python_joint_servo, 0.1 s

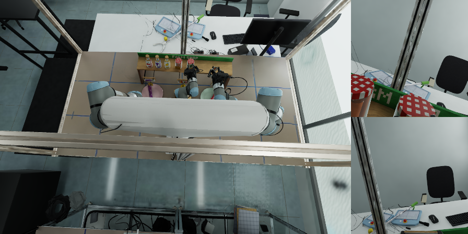R joints 21 -80 139 -74 30 66, 495 -256 477, 98 2 -20, -1 -99 -15, 43. L joints -22 -151 -76 -108 -29 -87, 618 -72 327, 98 8 -21, 14 -95 30, 43. Camera -233 23 1540, 29 2 -96, 4 -100 -1
right.servo_j([0.367, -1.389, 2.420, -1.297, 0.520, 1.147])
right.gripper.move(0.043)
left.servo_j([-0.376, -2.636, -1.326, -1.881, -0.507, -1.524])
left.gripper.move(0.043)

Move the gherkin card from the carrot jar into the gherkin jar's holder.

right.gripper.move(0.030)
left.servo_j([-0.380, -2.635, -1.321, -1.891, -0.511, -1.522])
left.gripper.move(0.030)
